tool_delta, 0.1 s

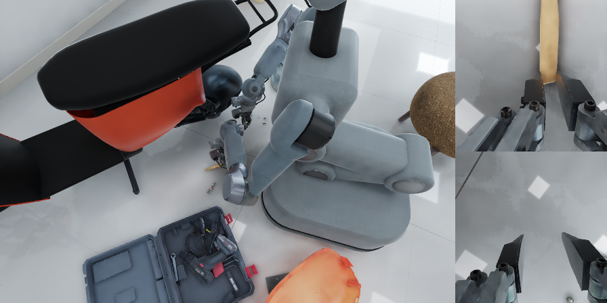R 100 1159 851, -6 100 -2, -24 0 97, 37. L -25 1230 643, -13 99 -5, -32 0 95, 14. Camera 1244, 0 86 51, 100 -1 0

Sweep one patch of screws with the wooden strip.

R501500501500498500499 L494506499499500506486
